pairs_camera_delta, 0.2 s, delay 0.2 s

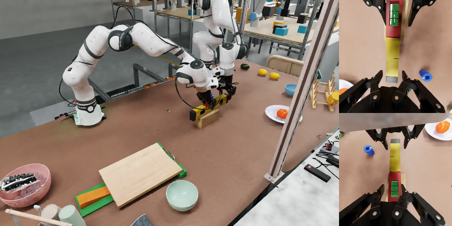R 250 -45 1429, 32 59 74, 67 41 -62, 56. L 372 -107 1500, 10 80 59, -68 -38 63, 65. Camera 857, -1 -84 -55

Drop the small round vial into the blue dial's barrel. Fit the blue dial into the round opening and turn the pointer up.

R: position x=+2 y=+8 z=-11 rotation rx=-0.5 ry=+1.0 rz=+0.4 grip=+1 | L: position x=+6 y=-16 z=-2 rotation rx=+1.5 ry=-0.8 rz=-0.6 grip=+1
